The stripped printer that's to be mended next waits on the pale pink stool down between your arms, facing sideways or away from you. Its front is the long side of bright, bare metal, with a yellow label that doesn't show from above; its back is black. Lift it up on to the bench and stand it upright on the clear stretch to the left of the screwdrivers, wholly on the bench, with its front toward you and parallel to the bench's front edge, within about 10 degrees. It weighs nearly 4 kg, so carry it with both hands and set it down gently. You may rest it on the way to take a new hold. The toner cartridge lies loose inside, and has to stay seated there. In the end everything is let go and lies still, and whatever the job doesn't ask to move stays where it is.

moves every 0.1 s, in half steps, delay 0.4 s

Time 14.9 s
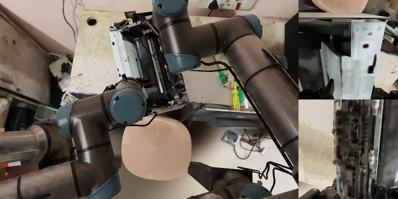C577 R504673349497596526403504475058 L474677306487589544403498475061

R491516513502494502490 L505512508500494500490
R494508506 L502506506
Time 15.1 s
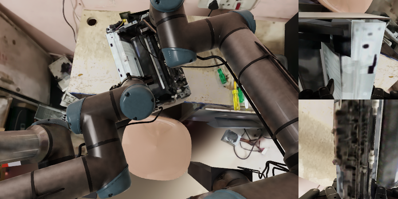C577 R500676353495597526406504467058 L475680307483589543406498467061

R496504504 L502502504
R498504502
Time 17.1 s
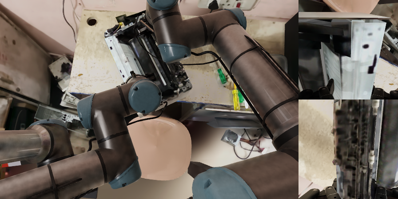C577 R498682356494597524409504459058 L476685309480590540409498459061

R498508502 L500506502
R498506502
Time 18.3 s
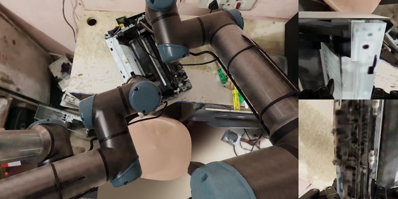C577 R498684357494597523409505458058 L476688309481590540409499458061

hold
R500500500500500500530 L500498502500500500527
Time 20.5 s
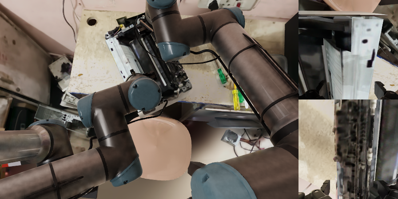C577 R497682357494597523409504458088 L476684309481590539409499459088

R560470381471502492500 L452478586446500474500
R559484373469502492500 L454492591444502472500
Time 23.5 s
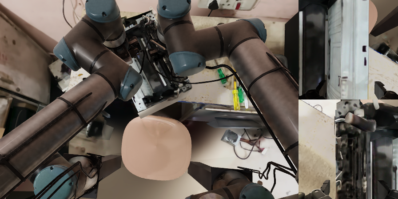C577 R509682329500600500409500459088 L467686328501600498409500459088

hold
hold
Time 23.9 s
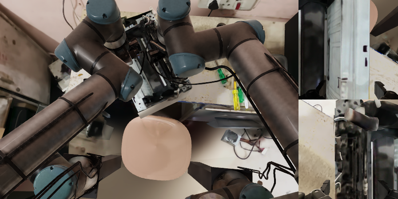C577 R509684329500600500409500459088 L467688328501600498409500459088

R500500502500498500460 L500500500500500500460
R500500502500498500460 L500500500500500500460
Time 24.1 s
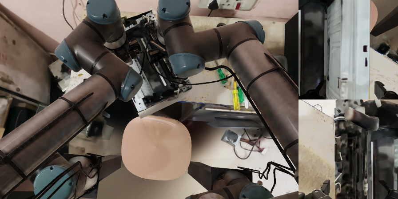C577 R509684329500600500409500459088 L467688328501600498409500459088

hold
R500498500500500500460 L500500500500500500460
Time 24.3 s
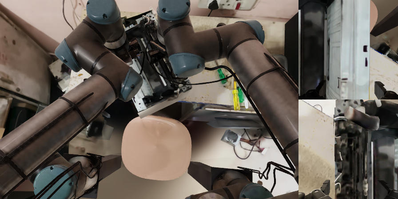C577 R509684329500600500409500459088 L467688328501600498409500459088

R496498498500500500460 L500500500500500502460
R498496498498500502460 L500500500500500502460
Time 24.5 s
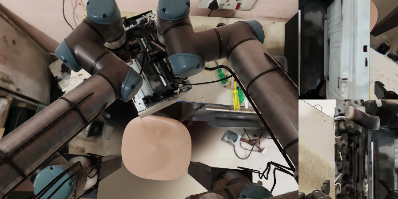C577 R509684329500600500409500459081 L467688328501600498409500459081

R498496498498500502460 L500500500500500502460
R498496498498500502460
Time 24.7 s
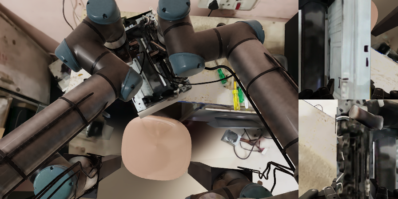C577 R510684329501600500409501458059 L467688328501600498409500459061

R498496498
R498496498
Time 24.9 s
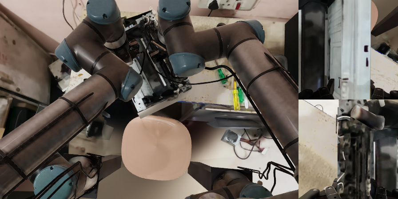C577 R510684329501600500409501458058 L467688328501600498409500459061

R498498498
R498498500
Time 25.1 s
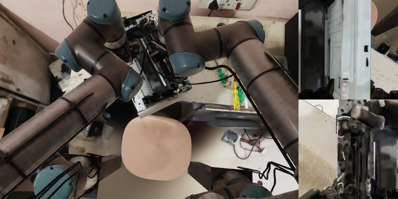C577 R510684329501600500409501458058 L467688328501600498409500459062

R498498500
R498498500
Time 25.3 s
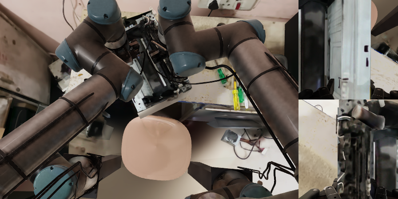C577 R510684329500600499409500458058 L467688328500600498409500459061

R498498500
R498498498
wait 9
R498494500 L500498500
R498492500 L500496500
R498488500 L500492500
R498484502 L500488500500498498490
R498474506502496500490 L502476500500494498490
R499462512502492500490 L502464498500490498490
R500456522504482500490 L504458496502482498490
R500454530504476500490 L506454494502476498490
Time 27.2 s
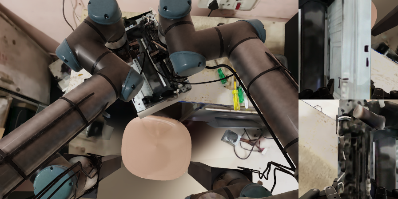C577 R510684329500600499409500459058 L467688328500600498409499459062

R499458540504466500490 L507458489502466498490
R499466546502458500490 L511464487502458498490
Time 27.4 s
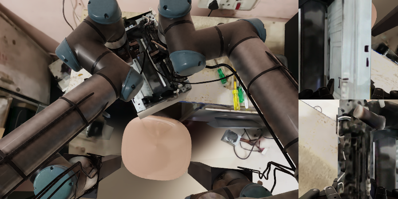C577 R510683329500600498409499458058 L467687328500600498409499458062

R496474556502450500490 L513472485502450498490
R494482563502444500490 L517478483502444498490
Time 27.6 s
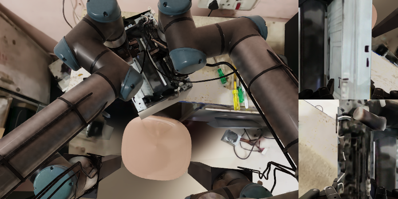C577 R509681330500600498410499455058 L467685327500600497411499455062

R491484567502438500490 L523480482502438498490
R489488569502436500490 L527482482502436498490
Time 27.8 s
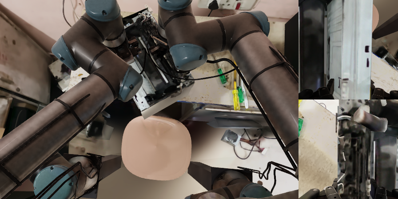C577 R509679332500600499413500450058 L467683327500600498414499450062

R487484567500434500490 L533480482502434498490
R485480565500432500490 L537476481502434498490
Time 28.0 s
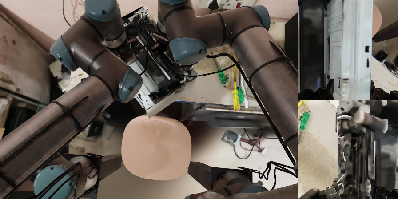C577 R509677335500600499419500441058 L467682326500600498419499441061

R482484561500432500490 L541480479502434498490
R478488558502432500490 L543484479502434498490
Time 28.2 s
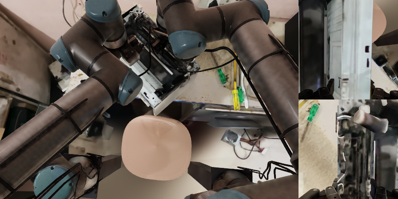C577 R509676339500600499427500432058 L468681324500600498427499432061

R476498552502436500490 L541492483502436498490
R475506548502440500490 L541500485502440498490
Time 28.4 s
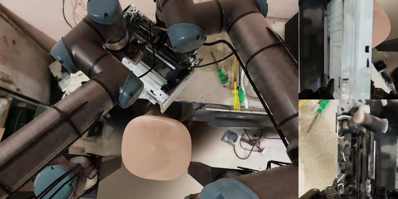C577 R508676343500600499437500422058 L470680323500600498437499422061

R475514540502448500490 L537510487502446498490
R477520536502454500490 L535516491502452498490
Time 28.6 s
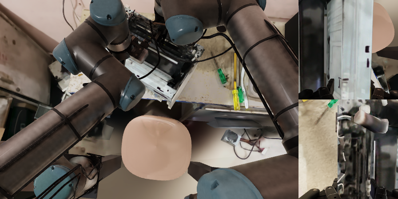C577 R507675347500600499452499412058 L473679321501600498452499412061

R482526529502462500490 L530522494502462498490
R484528525502468500490 L526526498502468498490
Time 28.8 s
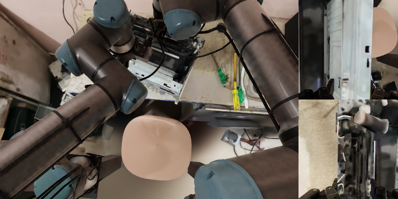C577 R506675349500600499461499408058 L474679320501600498461499408061

R489522519502478500490 L520520499502478498490
R493514513502486500490 L514512501502486498490
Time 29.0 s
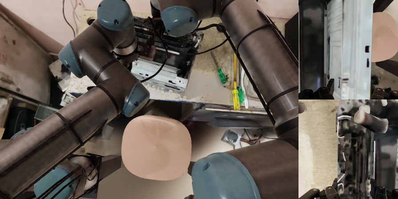C577 R504675352500600499472499404058 L476680319501600498472499404061

R497506508502492498490 L510504501502494498490
R498502506 L506500504
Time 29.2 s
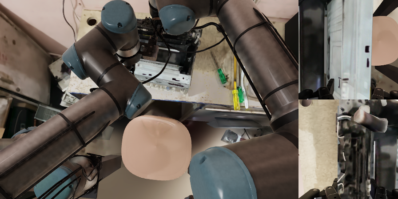C577 R503677353500600499480499402058 L478681319501600499480499402061

R498498506 L504496504
R498498506 L504496504
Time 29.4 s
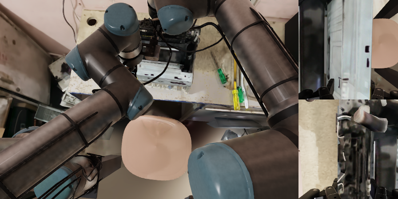C577 R502679354500600499485499401058 L479683319501600499486499401061

R498498504 L504496502
L502496502
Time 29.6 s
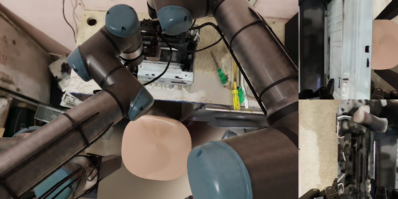C577 R502680355500600499487499401058 L480684318501600499488499401061

L502496500
L502496500
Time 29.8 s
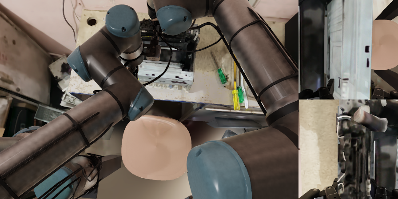C577 R502680355500600499488499401058 L480684319501600499488499401061

L502496500
L502496500
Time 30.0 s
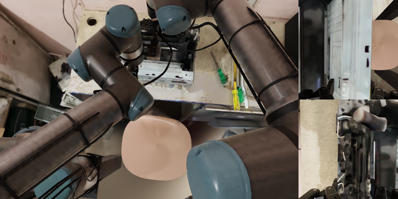C577 R502680355501600500488500401058 L480684319501600499488499401061

L502496500
R498506504500498506490 L504500500500498504490
R496512506499496508490 L506504502498494506490
R496518506499494510490 L506508502499494508490
R496524506499494510490 L506512500499494508490
R498522504498496506490 L504512500498496504490
R498518502 L504510500
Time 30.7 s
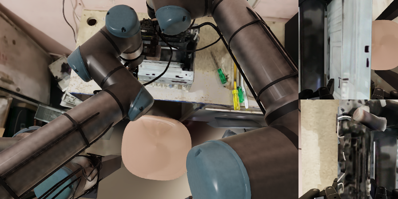C577 R502680355501600500489500401058 L480684319501600500488500401061

R500516502 L502510500
R500514500 L502508500
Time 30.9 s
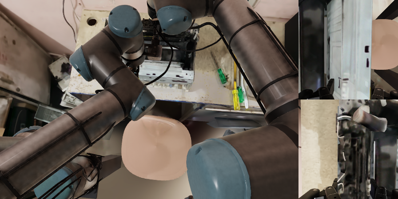C577 R502681356499600500490499400058 L480685319499600499490499401061

R500510500 L502506500
R500508500
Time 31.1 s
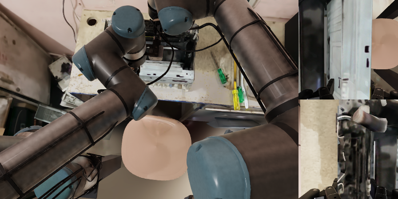C577 R501682356497600499492499400058 L480686319498600499491499400061

R500504500
hold
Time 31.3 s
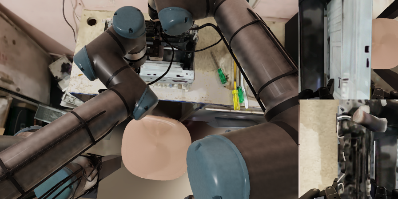C577 R501683356497600499492499400058 L480686319498600499492499400061

hold
hold
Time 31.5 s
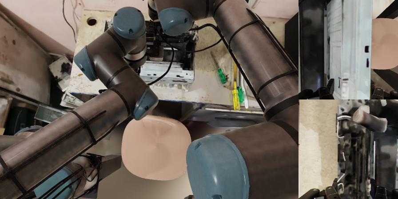C577 R501684356497600499492499400058 L480687319498600499492499400061

R500502500500502502530 L502498498500500500527
R500502500500502502530 L502498498500500500527
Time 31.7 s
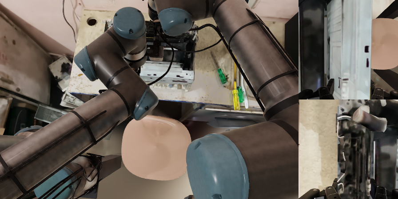C577 R501684356497600499492499400058 L480687319498600499492499400061

R500502500500502502530 L502498498500500500527
R502502498500502502530 L502498498500502500527
R504502496498502500524 L500498500500502500524
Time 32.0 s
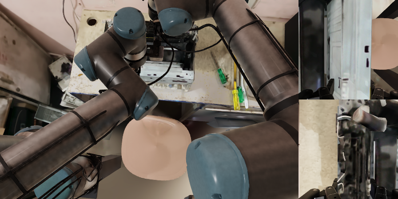C577 R501684356497600499492499400058 L480687319498600499492499400061

R504502496498502500510 L498498500500502500507
R502500496
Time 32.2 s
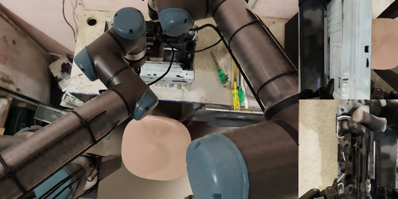C577 R501684357497600499492499400060 L481687319498600499492499400063

hold
hold
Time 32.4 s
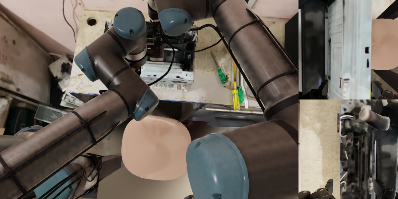C577 R501684357496600500492499400083 L481687319498600499492499400085

hold
hold
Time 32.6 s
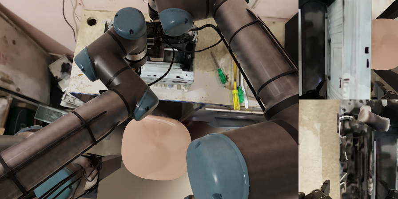C577 R501684357496600499491499400088 L481687319498600499491499400088

hold
hold
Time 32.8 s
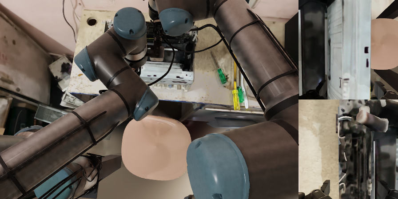C577 R501684356496600499491499400088 L481687319498600499491499400088

R500486502 L500486500
R500472502 L500472500
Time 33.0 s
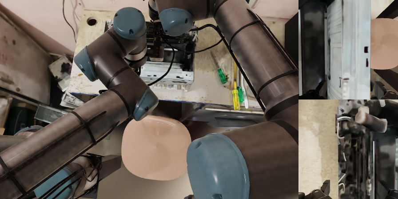C577 R501684356496600499491498400088 L481687319498600499491499400088

R500444502 L500444500
R500420502 L500422498
R500388502 L500392498
R500364502 L500368498
R500352500 L500356498
